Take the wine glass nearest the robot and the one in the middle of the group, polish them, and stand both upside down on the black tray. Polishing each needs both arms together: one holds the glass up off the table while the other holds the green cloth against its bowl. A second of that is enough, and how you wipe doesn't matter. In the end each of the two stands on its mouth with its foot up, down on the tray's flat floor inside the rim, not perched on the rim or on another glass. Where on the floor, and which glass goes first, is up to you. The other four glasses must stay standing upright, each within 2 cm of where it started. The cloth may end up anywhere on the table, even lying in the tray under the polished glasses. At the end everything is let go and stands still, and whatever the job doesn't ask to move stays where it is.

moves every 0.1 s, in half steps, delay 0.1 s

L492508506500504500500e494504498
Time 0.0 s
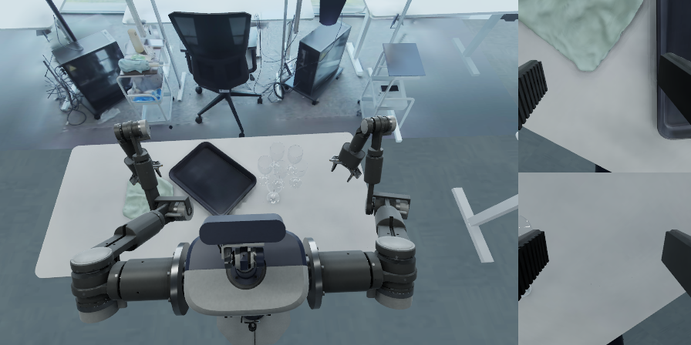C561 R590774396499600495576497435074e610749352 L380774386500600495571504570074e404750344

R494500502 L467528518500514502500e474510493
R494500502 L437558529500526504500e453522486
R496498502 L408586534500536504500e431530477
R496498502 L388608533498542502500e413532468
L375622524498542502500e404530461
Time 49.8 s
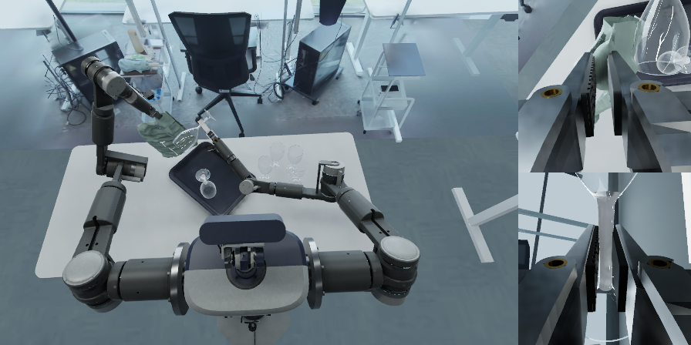C561 R435732439436469570498410457009e566736360 L400708426514593533572513432008e372699365

hold
hold
hold
hold
hold
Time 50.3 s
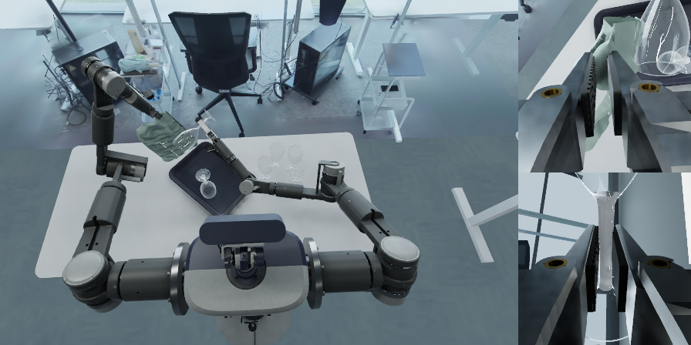C561 R435732439435469570498410457009e566736360 L400708426514593533572513432008e373700366

L529514481494502494493e524518503
L591546436481508481493e578552506
L633568400471514473493e620578502
L612556413475512477493e606566495
L556526461489506489493e552532495
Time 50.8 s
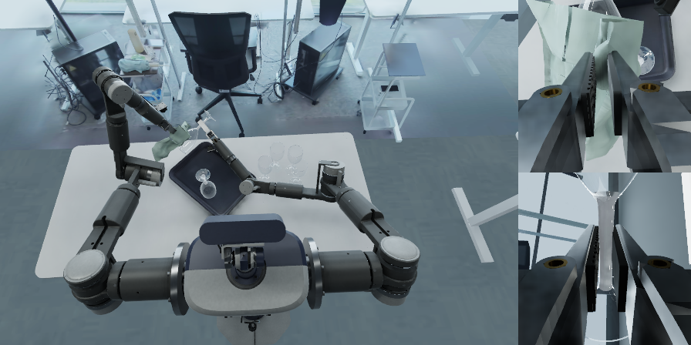C561 R435732439435469570498410457009e566736360 L416716412526595519569495428008e385709366

L516506493
hold
hold
hold
hold
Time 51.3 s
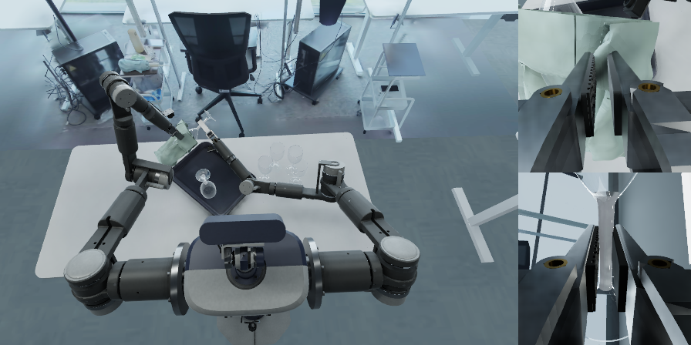C561 R435732439435469570498410457009e566736360 L421718409529594515567491427008e391712366

hold
hold
L496506508502500500493
L489514517504498502493
L487518519504498504493
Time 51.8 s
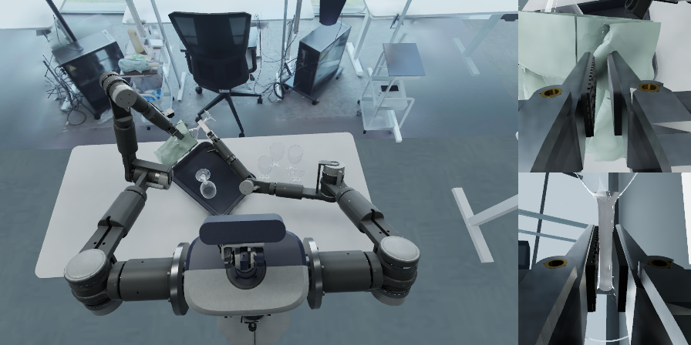C561 R435732439435469570498410457009e566736360 L421719410530594516568491427008e390712365

L487518519504498504493e460508496
L485516519504498504493e456506496
L479518519504496506493
L485516519504498504493
L502510500500500500493
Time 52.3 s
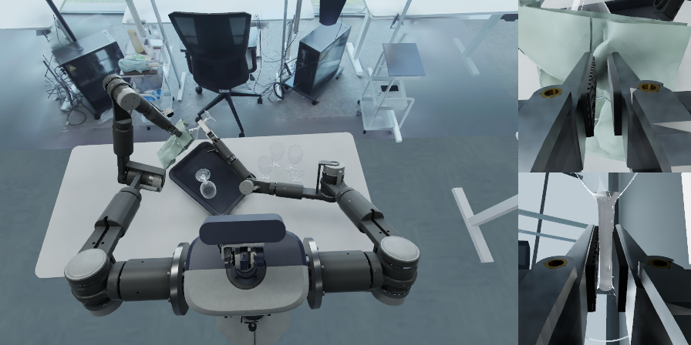C561 R435732439435469570498410457009e566736360 L418723416526594521569497428008e384714364

L513504485496502498493
L521502481496504496493
L523502479494502494493
L519500481496502496493
L479476511506498504493e472476505
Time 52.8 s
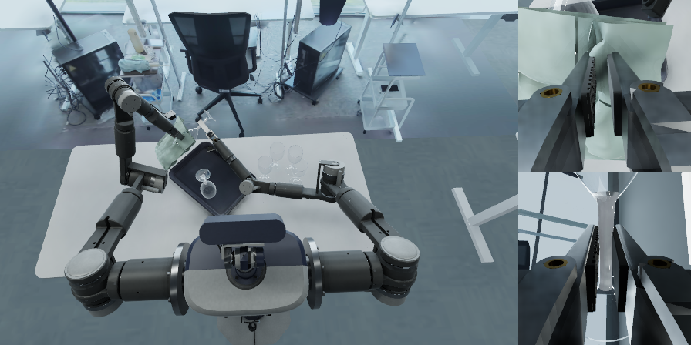C561 R435732439435469570498410457009e566736360 L420724412528594518568493427008e384715364

L440454539511494511493e448450507
L417442550515492515493
L419440550515492515493
L428444545513492515493
L436450539513492513493
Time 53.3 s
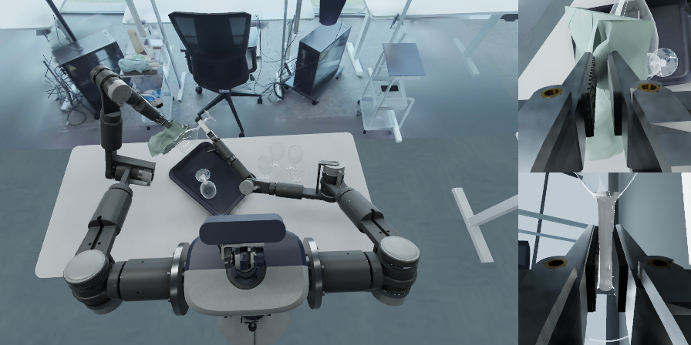C561 R435732439435469570498410457009e566736360 L407713422519594528571507430008e376706365

L463472522508496506493
L488490505
hold
hold
hold
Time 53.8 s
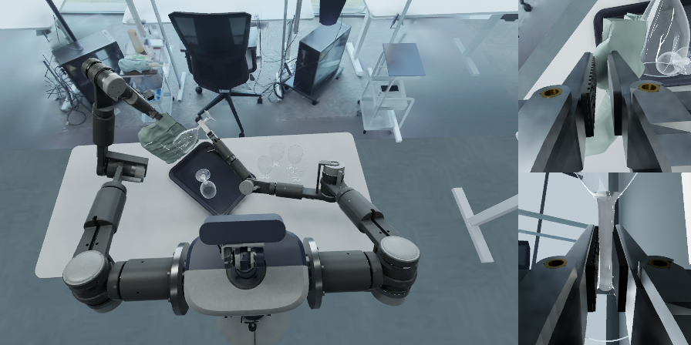C561 R435732439435469570498410457009e566736360 L400708426514593533573513433008e372700365

hold
hold
L486522507496496498493e492514496
L443586521488482491493e467552482
L384672528477466487493e436598459
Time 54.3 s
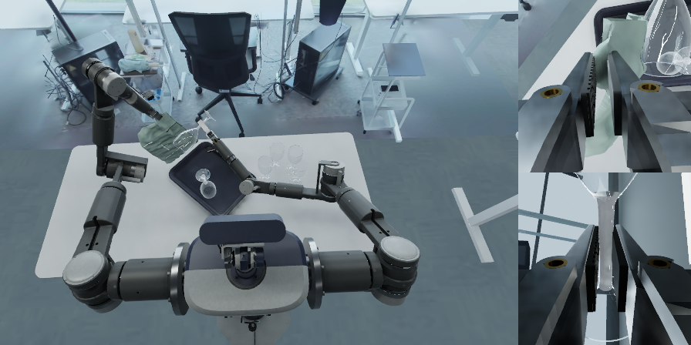C561 R435732439435469570498410457009e566736360 L398712427515594532575511434008e370703364

L325750511469454486493e411630430
L380668496478470493493e442586449
L351690467476464497493e437586433
L281758435472450501493e415608396
L337690432476466503493e438576421
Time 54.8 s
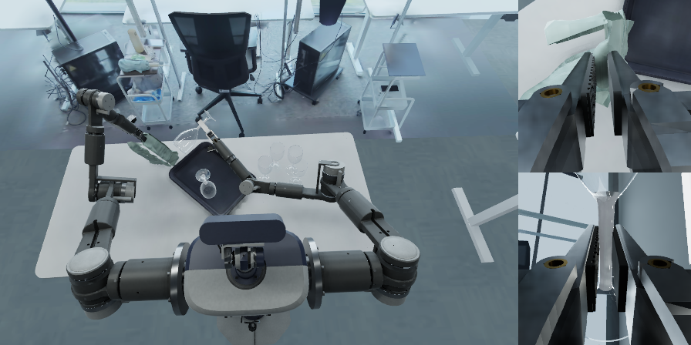C561 R435732439435469570498410457009e566736360 L361762428514597518593493463008e354726350

L340668406478468507493e442558417
L296694376477462513493e433562395
L355632395481474511493e454542424
L394588411486482509493e467526442
L409570429490486509494e474518453
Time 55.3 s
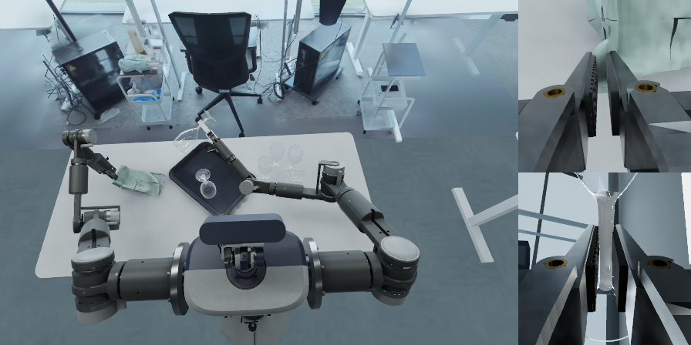C561 R435732439435469570498410457009e566736360 L319803405504600503600497492006e339741329

L446540449492492506500e483510471
L489508487500498500493
L500500498500500500493
L500502498500500500493
hold
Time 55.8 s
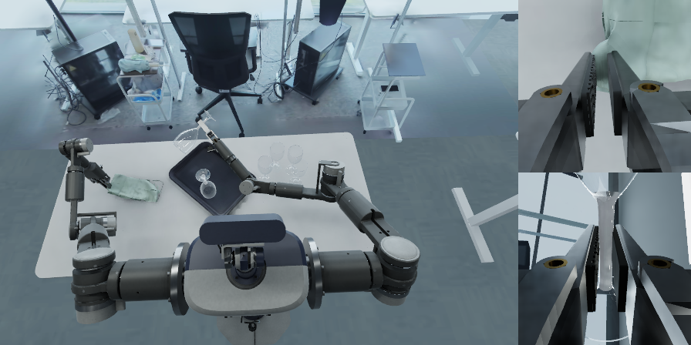C561 R435732439435469570498410457009e566736360 L311810398501600500600499497008e336743324

hold
hold
L500500500500500500528
L500500502500500500528
L490464502500500500538
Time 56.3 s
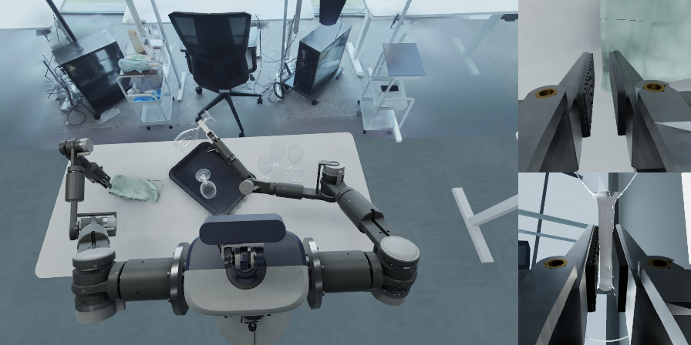C561 R435732439435469570498410457009e566736360 L311810398501600500600499497020e336743324

L480430499500500500521
L472402503502500500521
L472392503502500500513
L482432505502500502509
L492478506
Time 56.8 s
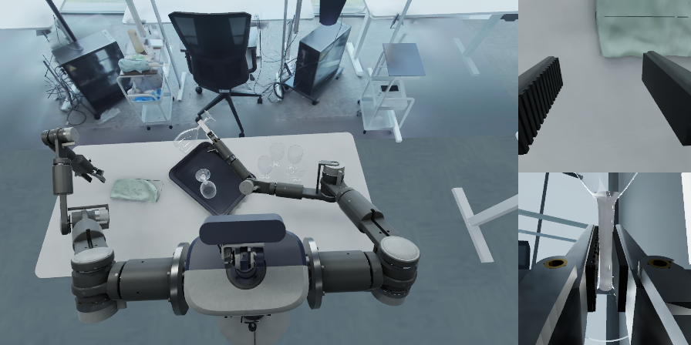C561 R435732439435469570498410457009e566736360 L306792397501600500600499497057e332736327

hold
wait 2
R502504502502502496493e500502500
R504520504506506490493e496508494
R508542506511512481493e493516488
R510566506517516471493e491522482
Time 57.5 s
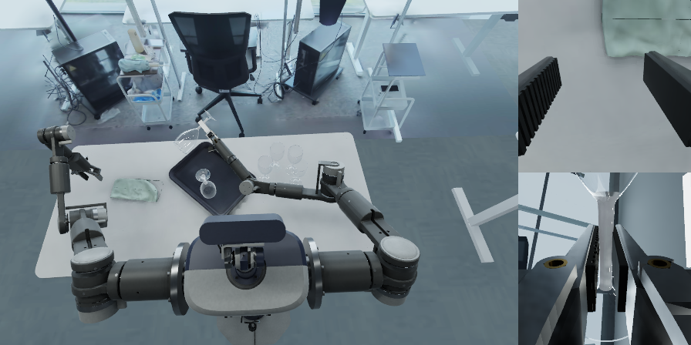C561 R436735439436469570491412454009e566737359 L305790397500600500600500497058e331734327

R512582505522518465493e487528477
R514596503524520459493e485534471
R516602499524520453493e486536467
R518608493527520449493e486536465
R523610489529520449493e484536463
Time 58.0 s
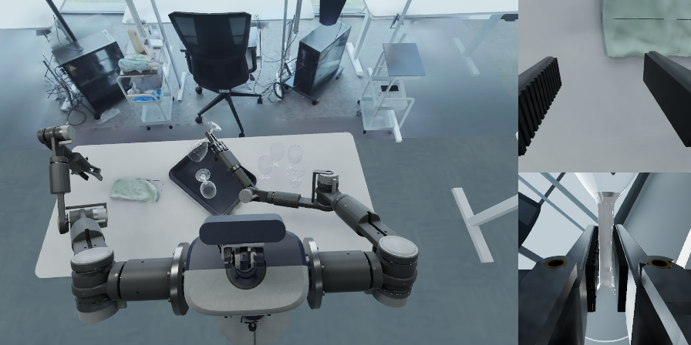C561 R440757441439477576451435441009e563744353 L305790397500600500600500497058e331734327

R521608483529518449493e482536461
R517602479527516449493e484532461
R517594477522514453493e486528465
R515582477520510459493e489524469
R511566479518508465493e489520473
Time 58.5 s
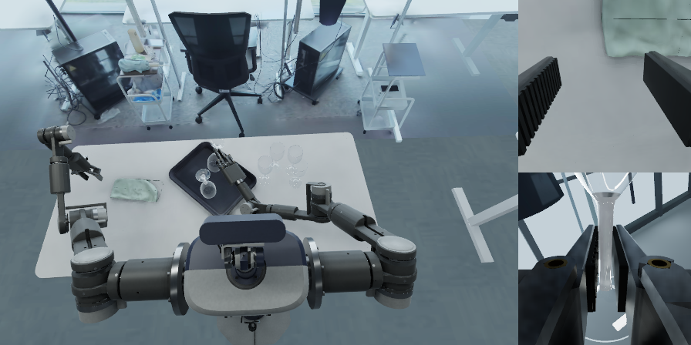C561 R445783437442484580422481440009e559752344 L305790397500600500600500497058e331734327

R509550482513506473493e493516480
R505530488507502484493e497510488
R502512496e500504496
hold
hold
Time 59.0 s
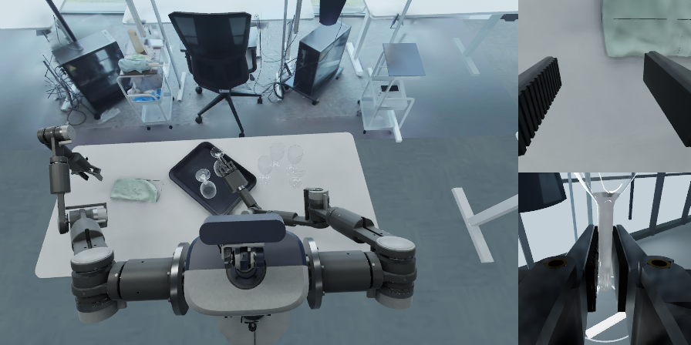C561 R447792433442488581419500442009e558755340 L305790397500600500600500497058e331734327

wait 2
R500502500
R500504500
R500504500
R498504498
R498504500
R500504500
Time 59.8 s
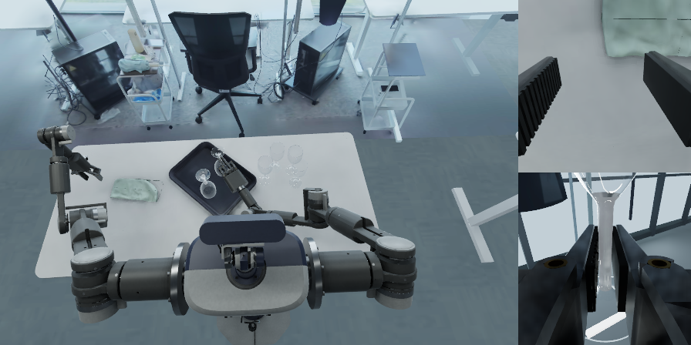C561 R447792434442488581418500442009e557755340 L305790397500600500600500497058e331734327

R500506500e497510484
R500506500e495512482
R504510500
R502508500
R500500500
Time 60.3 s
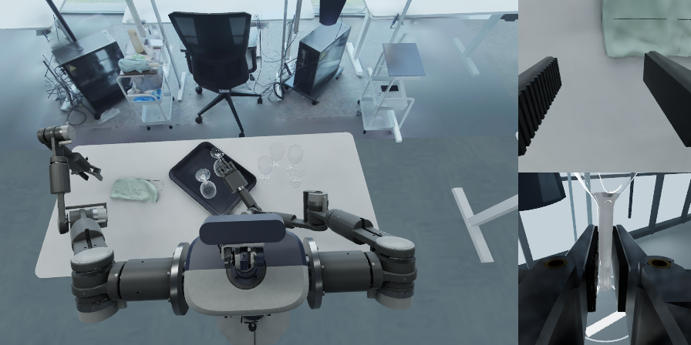C561 R446792434442487581419500442009e556757337 L305790397500600500600500497058e331734327

R500500500
hold
hold
R500502500500500500540
R500502500500500500540
R500500500500500500538
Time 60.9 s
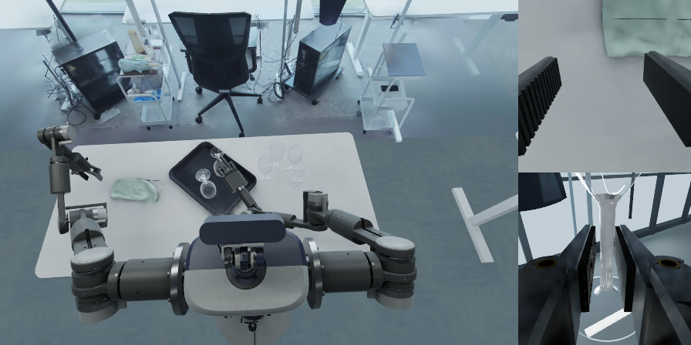C561 R447793434443487581419500442023e556757337 L305790397500600500600500497058e331734327

R500500500500500500519
R500500500500500500506
hold
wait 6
R502500496e504502500
R509496488e518506501
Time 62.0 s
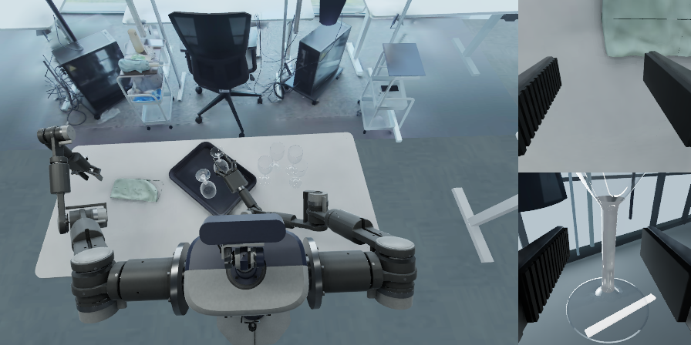C561 R447793434443487581418500442050e557757337 L305790397500600500600500497058e331734327

R515492477502500502500e534514502
R524492467e548518500
R532492456e562520499
R541488448502500500500e574522500
R547488444e576520496
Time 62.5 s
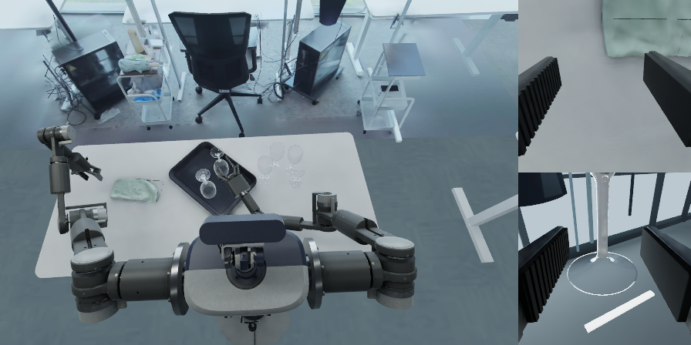C561 R452790425443485581418501442050e568761338 L305790397500600500600500497058e331734327

R547488442e576516496
R547488444496500500500e572512496
R541490450e562510493
R534492462e548506494
R521496477e530504495
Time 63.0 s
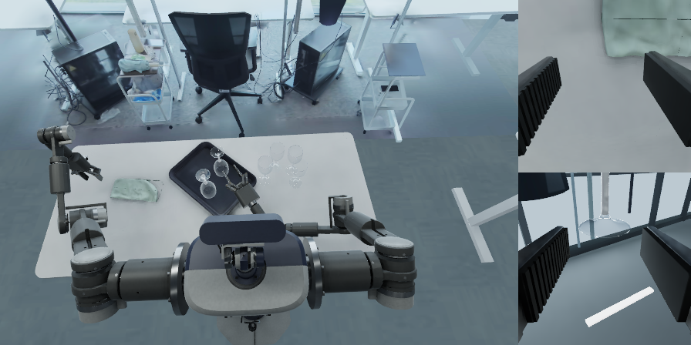C561 R462786412443486581418500442050e584764336 L305790397500600500600500497058e331734327

R508500490e514502499
R502500498
hold
hold
hold
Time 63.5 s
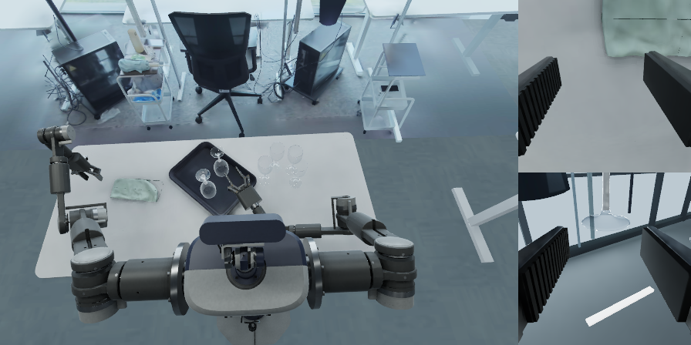C561 R464786410443486581418500442050e587765336 L305790397500600500600500497058e331734327

hold
hold
hold
hold
hold
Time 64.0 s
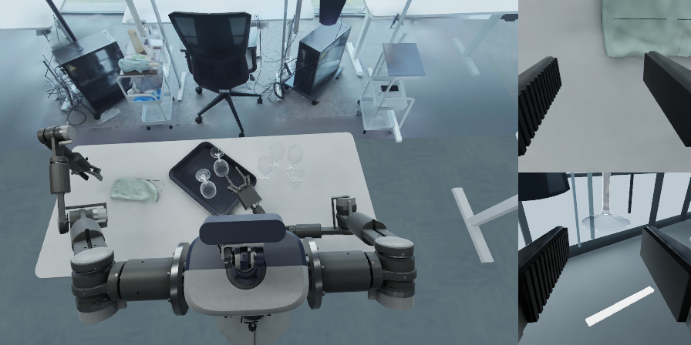C561 R464786410443486581418500442050e587765336 L305790397500600500600500497058e331734327

hold
hold
hold
hold
hold
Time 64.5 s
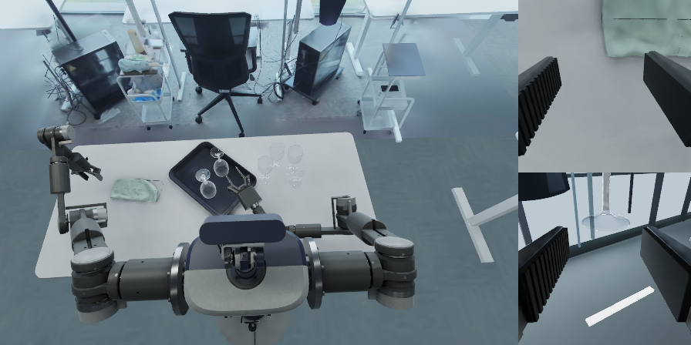C561 R464786410443486581418500442050e587765336 L305790397500600500600500497058e331734327

done
